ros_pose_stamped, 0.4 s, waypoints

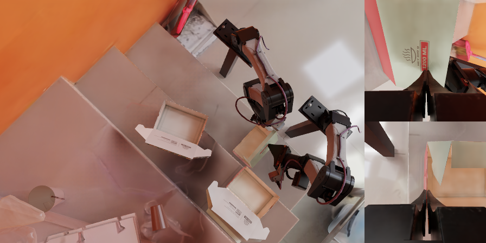R 124 89 -91, 9 76 -65, 99 0 13, 1. L 192 164 -25, 33 -73 -59, 1 -63 78, 0. Camera 522 -57 1543, -9 -8 -99, -69 73 0
right_pose: {position: {x: 0.1243, y: 0.0886, z: -0.0909}, orientation: {x: -0.622, y: -0.661, z: -0.336, w: 0.251}}
right_gripper: {position: 0.0010}
left_pose: {position: {x: 0.1923, y: 0.1644, z: -0.0253}, orientation: {x: 0.890, y: 0.078, z: 0.151, w: 0.424}}
left_gripper: {position: 0.0000}

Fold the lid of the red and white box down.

right_pose: {position: {x: 0.1243, y: 0.0885, z: -0.0907}, orientation: {x: -0.622, y: -0.661, z: -0.336, w: 0.251}}
right_gripper: {position: 0.0000}
left_pose: {position: {x: 0.1927, y: 0.1611, z: -0.0218}, orientation: {x: 0.883, y: 0.077, z: 0.155, w: 0.437}}
